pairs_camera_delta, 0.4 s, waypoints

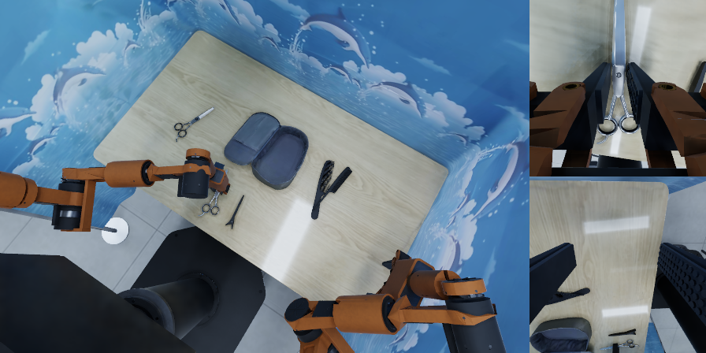R 264 242 752, -2 28 96, -54 80 -25, 72. L -144 39 1002, -1 26 97, 94 34 -8, 16. Camera 996, 0 -25 -97

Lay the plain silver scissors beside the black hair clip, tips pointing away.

R: position x=+0 y=+0 z=+0 rotation rx=+0.0 ry=-0.1 rz=+0.0 | L: position x=+0 y=+0 z=+0 grip=+13
